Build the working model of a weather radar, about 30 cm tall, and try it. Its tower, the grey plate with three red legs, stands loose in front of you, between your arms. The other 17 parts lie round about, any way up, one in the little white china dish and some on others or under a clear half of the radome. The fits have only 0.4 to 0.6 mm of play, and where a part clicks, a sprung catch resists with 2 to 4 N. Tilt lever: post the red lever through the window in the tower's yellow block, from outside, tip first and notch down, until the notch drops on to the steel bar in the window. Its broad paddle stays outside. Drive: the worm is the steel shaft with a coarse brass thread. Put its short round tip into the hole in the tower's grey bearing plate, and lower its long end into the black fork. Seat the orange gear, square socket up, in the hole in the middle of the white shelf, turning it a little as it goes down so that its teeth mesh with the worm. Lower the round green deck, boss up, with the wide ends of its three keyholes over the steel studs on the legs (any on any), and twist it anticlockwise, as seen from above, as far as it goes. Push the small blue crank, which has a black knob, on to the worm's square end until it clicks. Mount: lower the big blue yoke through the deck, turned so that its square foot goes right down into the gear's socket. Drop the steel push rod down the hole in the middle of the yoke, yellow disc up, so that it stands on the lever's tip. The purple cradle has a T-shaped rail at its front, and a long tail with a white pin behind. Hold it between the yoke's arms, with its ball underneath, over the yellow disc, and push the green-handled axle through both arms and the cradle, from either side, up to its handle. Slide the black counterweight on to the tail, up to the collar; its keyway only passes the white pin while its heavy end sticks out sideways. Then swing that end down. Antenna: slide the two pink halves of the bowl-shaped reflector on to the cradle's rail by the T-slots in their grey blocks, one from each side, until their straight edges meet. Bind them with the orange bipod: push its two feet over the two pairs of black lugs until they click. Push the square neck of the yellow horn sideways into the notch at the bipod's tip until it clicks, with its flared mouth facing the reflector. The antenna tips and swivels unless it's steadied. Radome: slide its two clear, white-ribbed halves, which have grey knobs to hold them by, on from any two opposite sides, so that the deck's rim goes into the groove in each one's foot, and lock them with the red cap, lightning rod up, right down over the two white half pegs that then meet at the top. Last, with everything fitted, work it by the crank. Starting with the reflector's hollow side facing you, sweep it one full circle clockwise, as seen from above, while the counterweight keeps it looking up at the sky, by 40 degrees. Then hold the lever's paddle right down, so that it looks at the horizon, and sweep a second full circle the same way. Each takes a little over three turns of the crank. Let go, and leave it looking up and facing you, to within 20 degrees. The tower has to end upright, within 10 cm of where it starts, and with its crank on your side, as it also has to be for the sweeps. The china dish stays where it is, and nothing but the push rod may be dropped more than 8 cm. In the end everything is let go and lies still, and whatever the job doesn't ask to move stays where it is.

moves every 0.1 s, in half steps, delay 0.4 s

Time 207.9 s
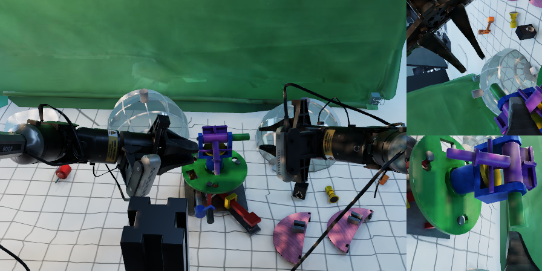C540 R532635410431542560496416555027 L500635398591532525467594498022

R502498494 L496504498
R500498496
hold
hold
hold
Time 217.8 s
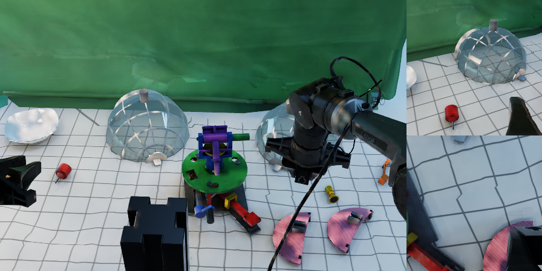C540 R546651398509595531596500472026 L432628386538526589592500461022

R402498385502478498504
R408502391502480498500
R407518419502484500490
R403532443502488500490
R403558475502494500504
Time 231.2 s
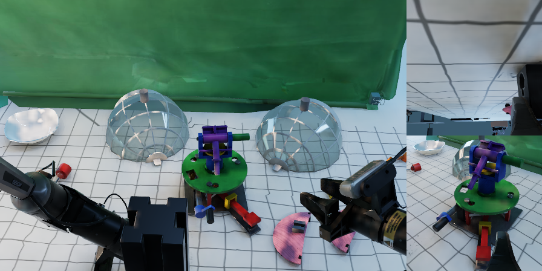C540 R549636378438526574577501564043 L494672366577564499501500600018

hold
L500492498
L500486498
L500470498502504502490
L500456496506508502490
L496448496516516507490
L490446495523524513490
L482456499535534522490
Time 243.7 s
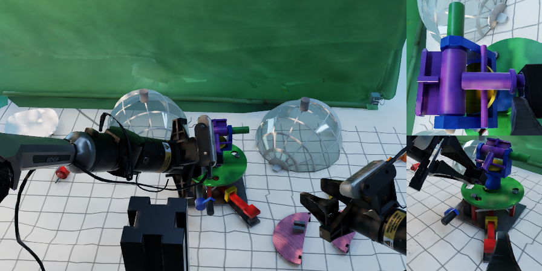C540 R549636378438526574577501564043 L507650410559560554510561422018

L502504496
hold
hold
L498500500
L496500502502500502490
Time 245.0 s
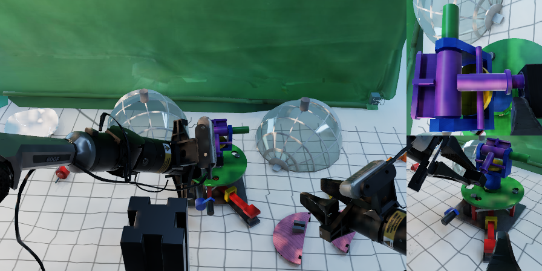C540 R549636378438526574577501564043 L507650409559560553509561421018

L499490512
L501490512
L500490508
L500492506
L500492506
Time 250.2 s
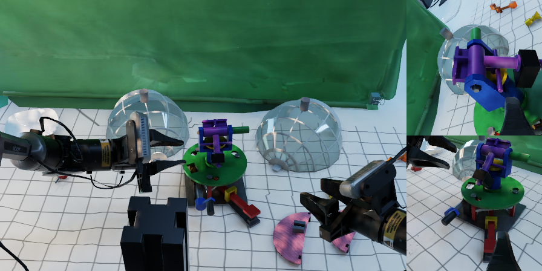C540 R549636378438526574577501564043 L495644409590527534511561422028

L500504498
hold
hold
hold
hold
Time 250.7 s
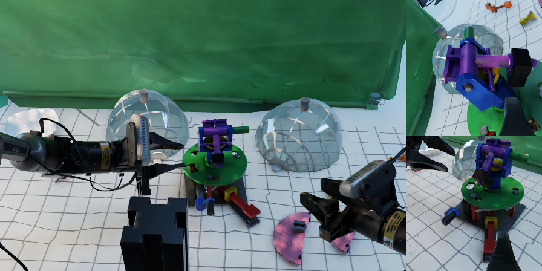C540 R549636378438526574577501564043 L494645407590528533510560421028

L492494492
L483488481
L475480477496494500500
L471474478492486500500
L480472501484470499500
L487476523476458499500
L497482552466442494500
L506488568457430488500
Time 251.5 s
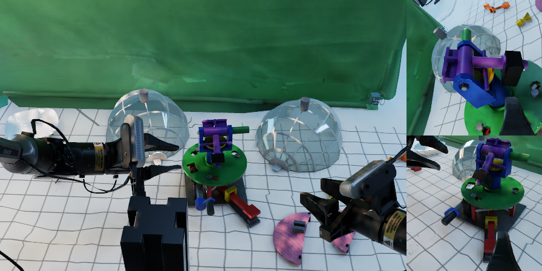C540 R549636378438526574577501564043 L491642404589529534511559420028

L508494566451426483504
L505492558449424479500
L504498534447426477500
L505504516445428475500
L505512490443432475500
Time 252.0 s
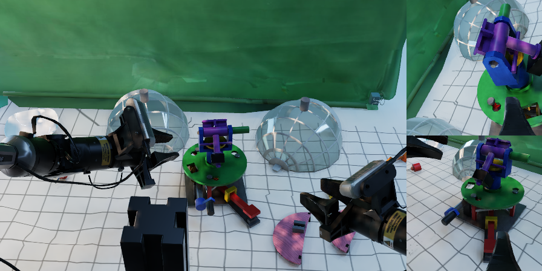C540 R549636378438526574577501564043 L491640411572539558544539419029

L507518474441434475500
L511524447437436477500
L514528431435438478500
L517530405431440482500
L520530389429444484500
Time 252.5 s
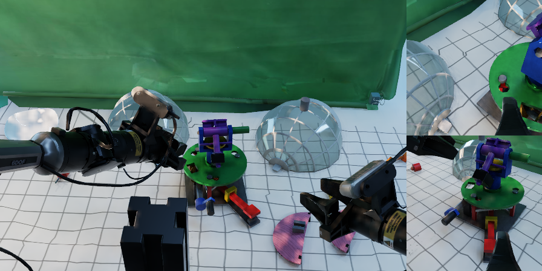C540 R549636378438526574577501564043 L492643413545557569583502444031

L530532392435452489500
L539532404442458493500
L549534441458472496500
L553540473468480500500
L546536501482490501500
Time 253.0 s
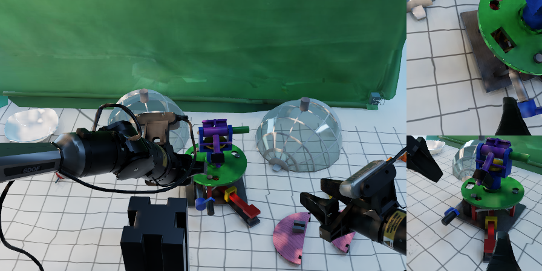C540 R549636378438526574577501564043 L495649394527582551596475489031

L539530518492496500500
L525518515
L515508509
L510502505
L510500503
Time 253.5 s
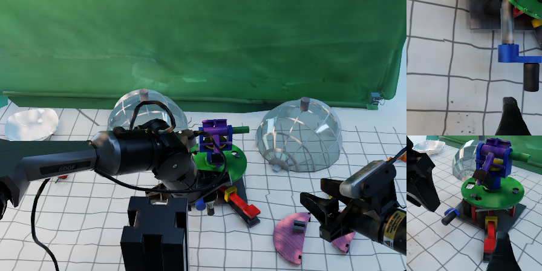C540 R549636378438526574577501564043 L504656388521591537596474508031

L508502504
L508502504
L506500502
L504500500
hold
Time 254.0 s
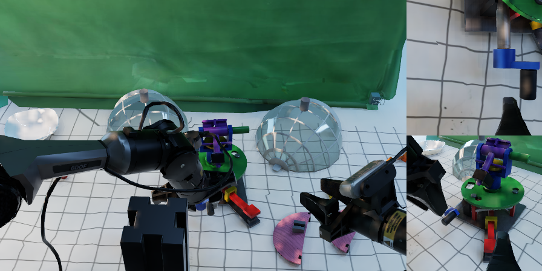C540 R549636378438526574577501564043 L505657389521591537596474508031

hold
L504506502
L504510504
L506518508
L509522510
L511528513
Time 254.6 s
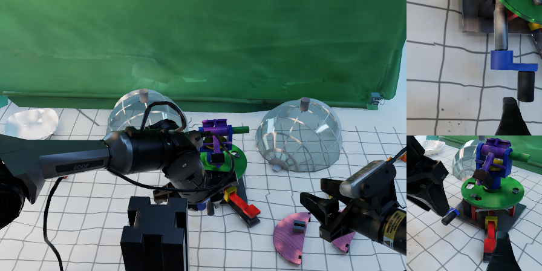C540 R549636378438526574577501564043 L505657389521591536596474508031

L511530515
L509528516
L507522516
L503514514
L501508514
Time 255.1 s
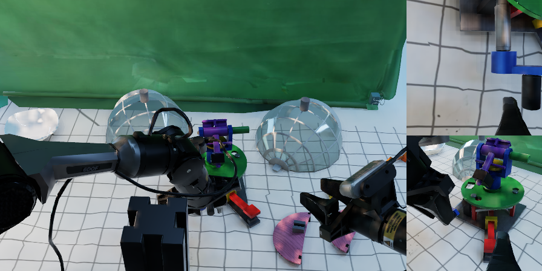C540 R549636378438526574577501564043 L507663390521591535596475508031

L499502510
L498500508
L498498508
L498498508
L498498508
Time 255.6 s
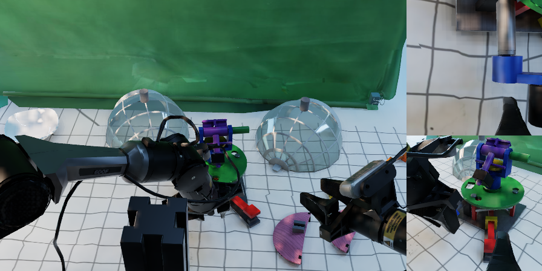C540 R549636378438526574577501564043 L508666391522591535596474508031

L496498508
L496498506
L498498504
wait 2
L500500500498500500478
L500500500498500500478
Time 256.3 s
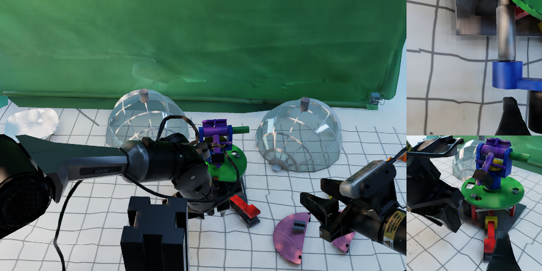C540 R549636378438526574577501564043 L508666392522591536596474508031

L500500500500500500489
hold
hold
hold
L500500498500500500506
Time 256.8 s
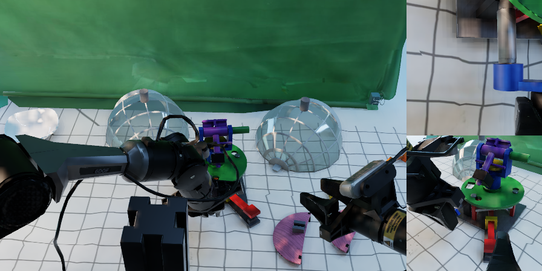C540 R549636378438526574577501564043 L508666393522591536596474508013

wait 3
L510504497
L522508497
L520524499
L516538497
L502542498
L488548499
L474542497
L462538496
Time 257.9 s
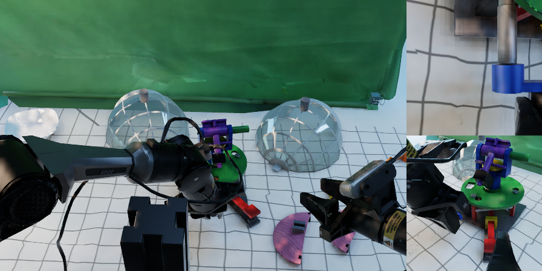C540 R549636378438526574577501564043 L509669393521591536596474510013

L454524493
L447512491
L445496491
L447482491
L460466492
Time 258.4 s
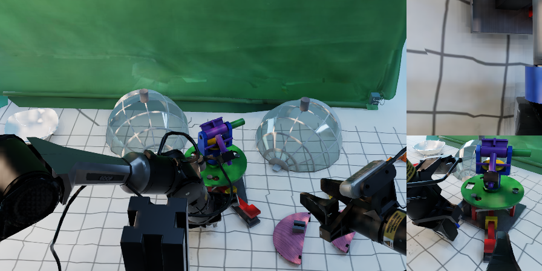C540 R549636378438526574577501564043 L506675393523590537596472509013

L470456494
L488452495
L504450496
L520456497
L532460498
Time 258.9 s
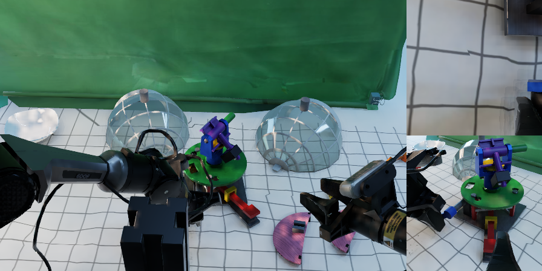C540 R549636378438526574577501564043 L498671392523590537596473507013

L542470500
L550482501
L550500503
L550512503
L542528502
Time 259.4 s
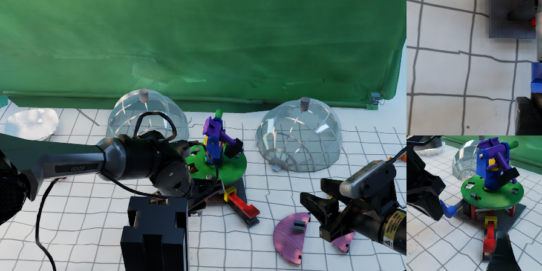C540 R549636378438526574577501564043 L501664392521591536596474509013

L534538500
L518542501
L504548502
L490546499
L476544497
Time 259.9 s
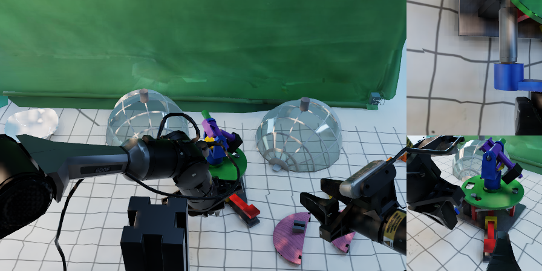C540 R549636378438526574577501564043 L509667393520591536596475510013

L464534496
L454526495
L450510493
L443498491
L454480493
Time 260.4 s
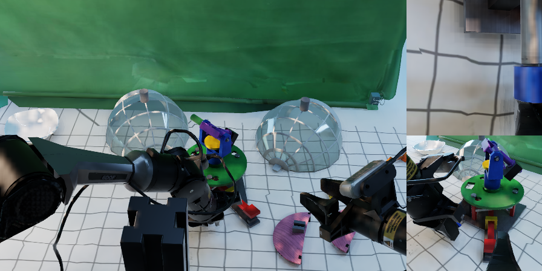C540 R549636378438526574577501564043 L507674393522590537596473508013

L464466494
L480464493
L490464493
L500470494
L506476496
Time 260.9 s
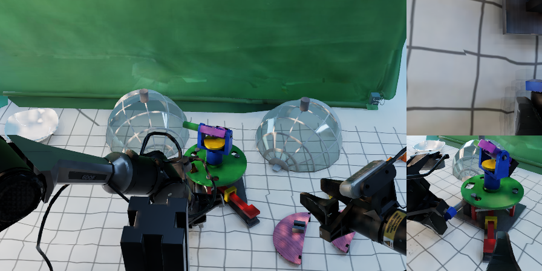C540 R549636378438526574577501564043 L500673392523590537596473507013

L506482498
L504484498
L504488498
L506488498
L506488500
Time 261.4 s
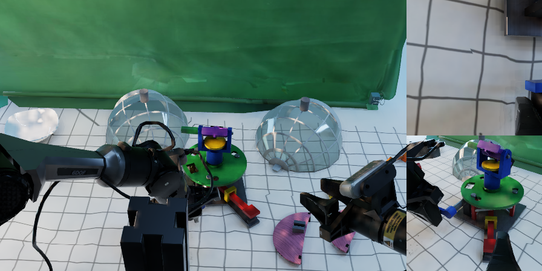C540 R549636378438526574577501564043 L498669392521591536596475509013

L506488500
L504490498
L504492498
L502496500
hold
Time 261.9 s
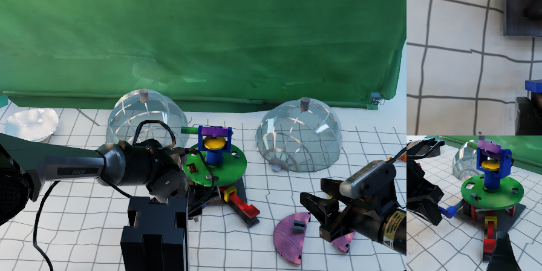C540 R549636378438526574577501564043 L498669392521591536596475509013

hold
hold
hold
hold
hold
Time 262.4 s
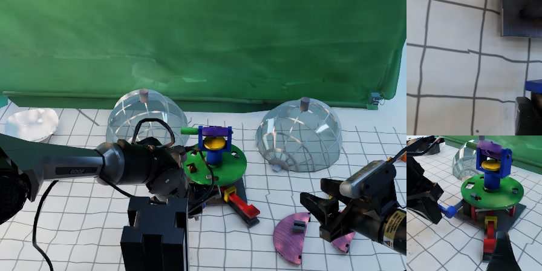C540 R549636378438526574577501564043 L498667392521591536596474509013

L500502500498500500518
L502500500498502500518
L500502500498500500511
L496504498
L494506498
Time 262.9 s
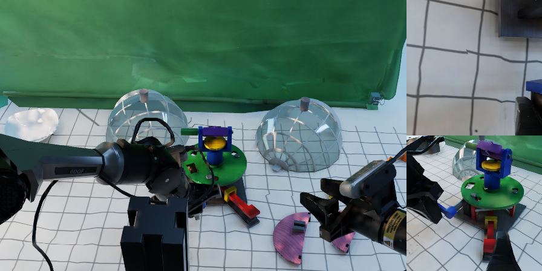C540 R549636378438526574577501564043 L499667392521591536596474508020

L494506498
L496504500
L494498498
L494490496
L491472488
L489456485
L487446479
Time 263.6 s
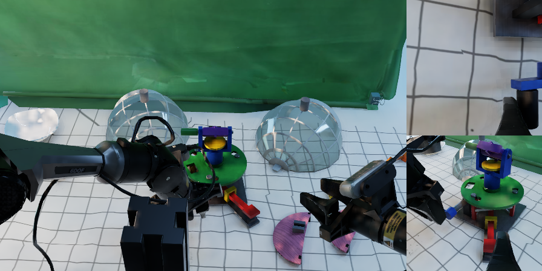C540 R549636378438526574577501564043 L499667391522591536596474508031

L487442475
L489450477
L493458480
L497474490
L502486496
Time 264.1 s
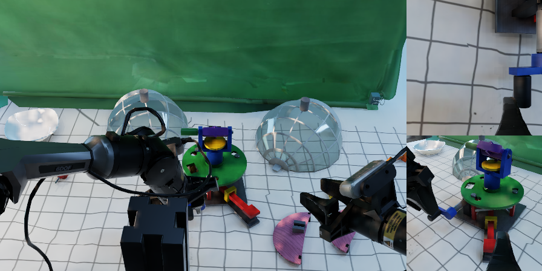C540 R549636378438526574577501564043 L497660389521591536596474509031

L504494498
L504496500
L504496500
L504494500
L504496500
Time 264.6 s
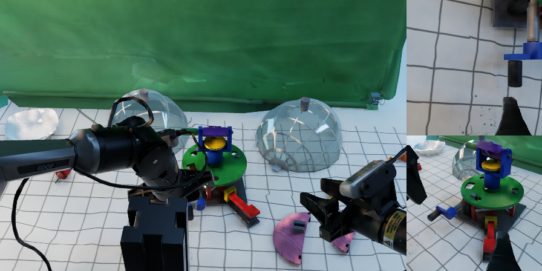C540 R549636378438526574577501564043 L495654386521591535596474510031

L502496500
hold
hold
hold
hold
R542484508500522498500
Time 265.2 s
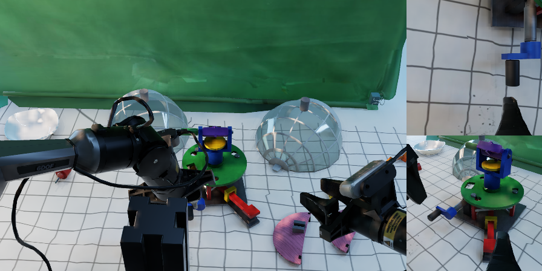C540 R549636378438526574577501564043 L495654386521591535596474509031

R587470515500544498500
R617458514500562500500 L506502502498496496500
R629454509502568500500 L512504503494490492500
R588468503502546500500 L528508506483476485506
R548482501500524500500 L540514508473466481506
R520490503502510500500 L558520505461454476506
R510490501502506498500 L568524504452446471500
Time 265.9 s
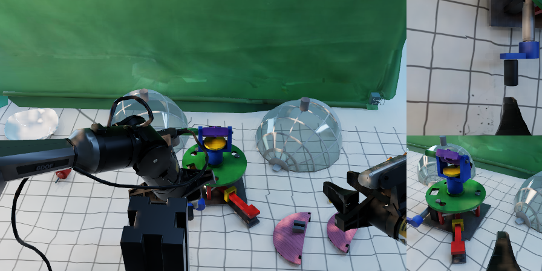C540 R562631379457526586590501545043 L496653386522591535596473509031

R510490501502504496500 L578524504444444467500
R508490504 L582522502442442467500
R506492504 L586518499438444467500
R504494502 L588516499436446469500
R502496500 L588512499434450470500
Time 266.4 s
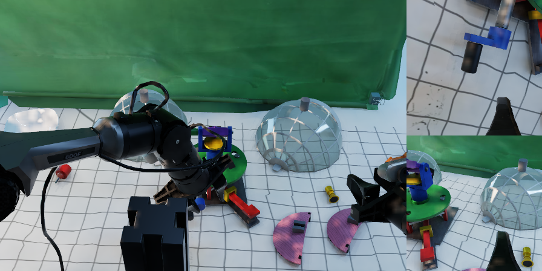C540 R569629379470526592595502531043 L510654388532592521582462543039

L586508499432452470500
L576504498438458473500
L566502496443466477500
L546502498457476482500
L532502498467482488500
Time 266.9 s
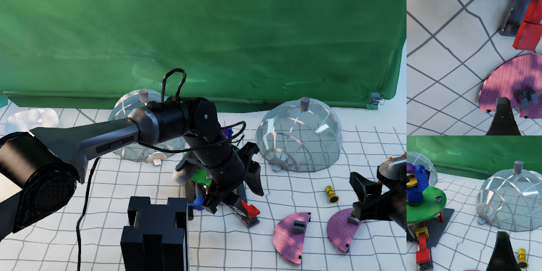C540 R570628380471526592595501530043 L529656388550586498550473582039

L514506499478488495500
L504508500486494499500
L498510500492496502500
L496512502494496502500
L496512502494496502500
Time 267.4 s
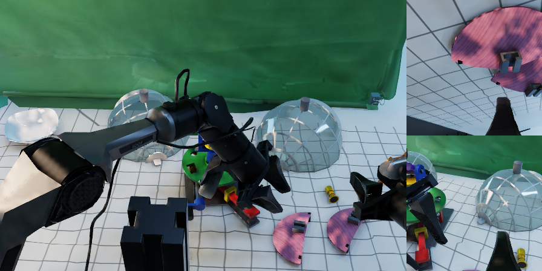C540 R570628380471526592595500530043 L540654388563577486533489594039

L496514502494498502500
L496512502
L498506500
hold
hold
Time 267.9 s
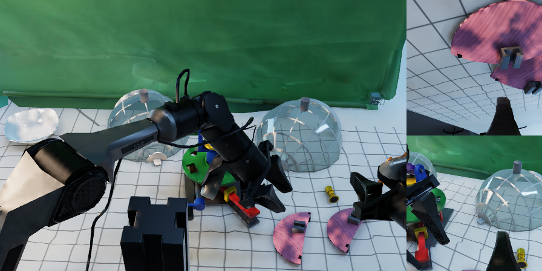C540 R570628380471526592595500530043 L540655388563576485532492595039

hold
L506504496
L510510493
L518520493
L526530491500500498500
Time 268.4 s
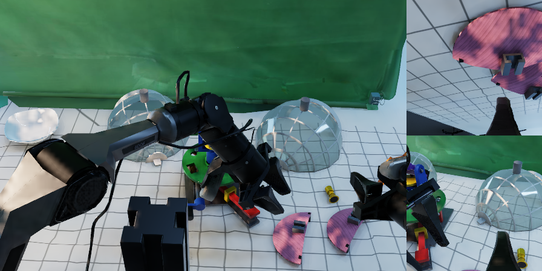C540 R570628380471526592595500530043 L540656388563576484531494595039

L535540488
L540544490500500496500
L540542490
L536538492
L530528494
L526520497
L520512499
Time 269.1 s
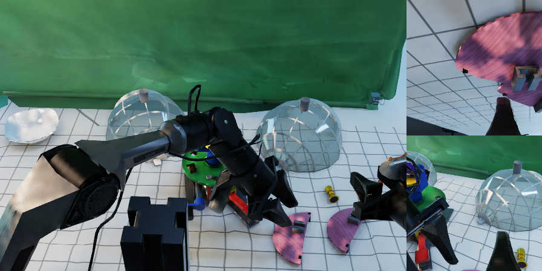C540 R570628380471526592595500530043 L545664386563576482531498595039

L516508499
L512504499
L508502500
L508500500
L506500500
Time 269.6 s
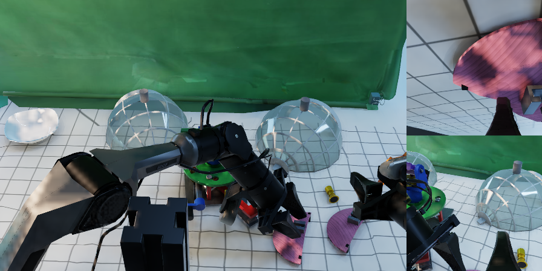C540 R570628380471526592595500530043 L549669385563575482531497595039

L506500500
L506500500
L504500500
hold
hold
hold
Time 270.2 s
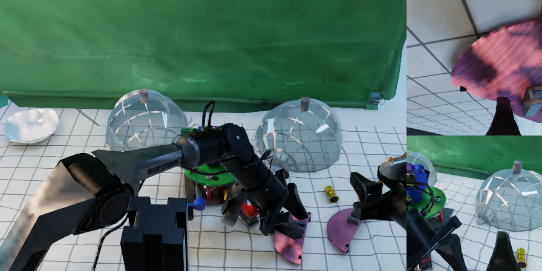C540 R570628380471526592595500530043 L550669385563575482531496595039

L500500500500500498473
L500500500500500498473
L500502498498500500485
L498502498498500500492
L498502498498500500492
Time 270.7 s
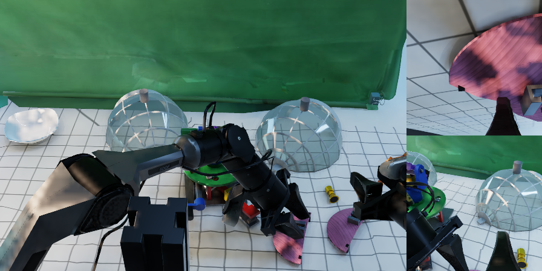C540 R570628380471526592595500530043 L550669385564575483531495595027

L498502500498500502492
hold
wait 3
L498494500
L496486500
L492464504
